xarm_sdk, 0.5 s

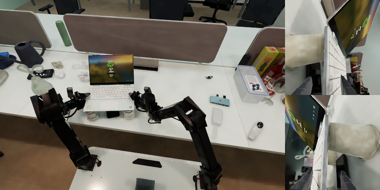R 406 145 88, 60 78 -19, 4 -26 -96, 40. L 363 411 93, 80 -57 -17, 3 -25 97, 39. Camera -195 -12 810, 65 9 -76, 14 -99 0
right.set_servo_cartesian([405.6, 145.1, 87.7, -101.0, -10.8, -35.5])
right.set_gripper_position(389)
left.set_servo_cartesian([362.9, 410.6, 93.0, 100.2, -10.6, 52.9])
left.set_gripper_position(382)

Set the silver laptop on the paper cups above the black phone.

right.set_servo_cartesian([387.7, 104.8, 107.7, -108.2, -17.2, -33.5])
right.set_gripper_position(401)
left.set_servo_cartesian([332.2, 443.9, 109.8, 107.3, -16.7, 51.2])
left.set_gripper_position(402)
